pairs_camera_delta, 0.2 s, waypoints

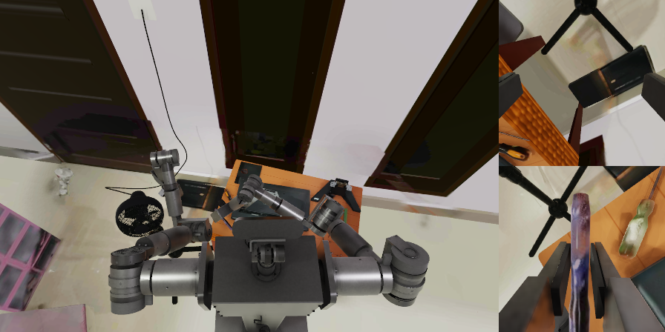R -135 228 1411, -41 37 83, 74 -41 54, 13. L -359 137 1423, 4 55 84, -73 -56 39, 80. Camera 1380, -2 -54 -84

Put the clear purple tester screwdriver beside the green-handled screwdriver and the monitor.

R: position x=-1 y=+0 z=+0 rotation rx=+0.1 ry=+0.1 rz=-0.1 grip=-7 | L: position x=+0 y=+0 z=+0
